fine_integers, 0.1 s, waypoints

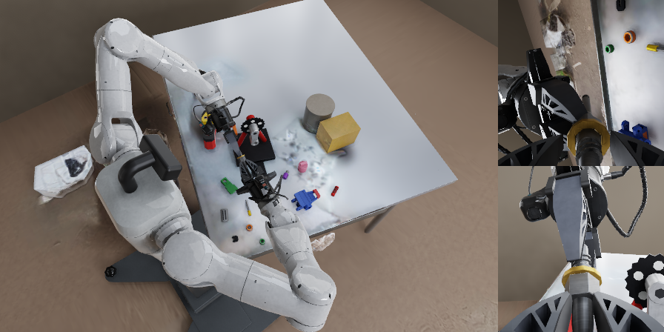R 324 27 219, 14 99 1, 99 -14 4, 14. L 326 71 242, -10 -86 -49, 29 45 -85, 42. Camera -6 -449 1199, 30 41 -86, 81 -59 0
32360,2697,21899,-12849,-11635,-13408,1409,32624,7104,24171,4682,26271,-15489,4217

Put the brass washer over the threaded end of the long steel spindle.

32370,2707,21925,-13016,-11607,-13363,0,32797,7781,24526,4653,26245,-15447,4296
